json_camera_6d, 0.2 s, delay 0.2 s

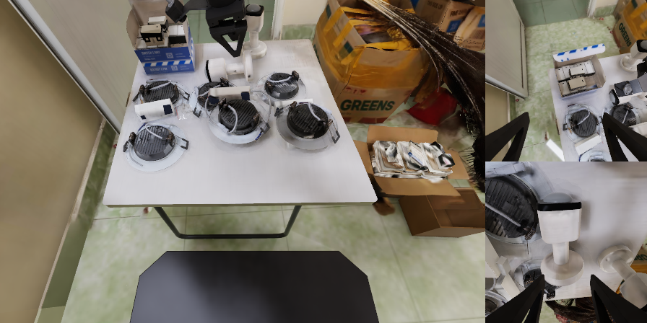R -16 -251 458, 19 41 89, -6 -90 43, 49. L -238 -277 307, 12 -26 96, 99 14 -8, 80. Base. Camera 360, 0 -50 -87
{"right": {"position": [-0.016, -0.251, 0.458], "rotation": [-0.979, 0.140, 0.148, -0.065, -0.902, 0.427], "gripper": 0.049}, "left": {"position": [-0.238, -0.277, 0.307], "rotation": [0.109, -0.957, -0.268, 0.987, 0.136, -0.083], "gripper": 0.080}, "base": [0.000, 0.000, 0.000]}

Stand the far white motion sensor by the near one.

{"right": {"position": [-0.013, -0.228, 0.490], "rotation": [-0.976, 0.168, 0.141, -0.095, -0.903, 0.419], "gripper": 0.050}, "left": {"position": [-0.238, -0.277, 0.307], "rotation": [0.108, -0.958, -0.267, 0.988, 0.134, -0.082], "gripper": 0.080}, "base": [0.000, 0.000, 0.000]}
